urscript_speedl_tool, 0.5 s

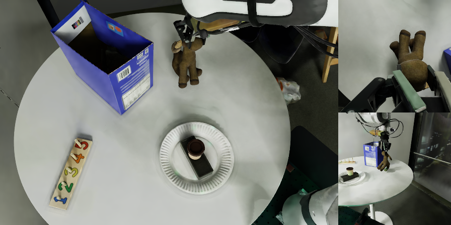R 83 601 534, -1 100 0, -94 -1 -34, 40. Camera 798, 1 89 45, 100 -1 0

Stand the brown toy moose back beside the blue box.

speedl(in_tool([0.053, 0.053, 0.036, 0.00, 0.00, 0.00]), a=5)
rq_move(255)
